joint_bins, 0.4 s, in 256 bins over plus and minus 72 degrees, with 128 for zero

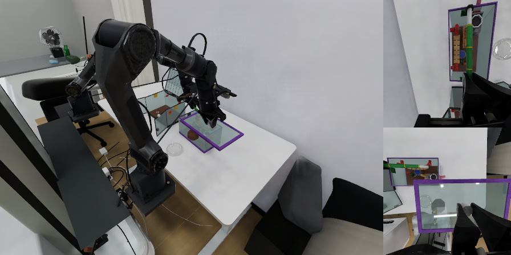R joints 4 81 -47 -3 45 12, 281 -283 254, 24 -2 -97, -7 -100 0, 22. L joints -37 140 -118 -5 58 60, 411 -52 172, 12 -23 -97, -99 9 -15, 11. Camera -149 -625 653, 55 57 -61, 72 -69 0

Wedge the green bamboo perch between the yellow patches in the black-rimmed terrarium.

128 128 128 128 128 128 0 145 110 158 121 123 144 0
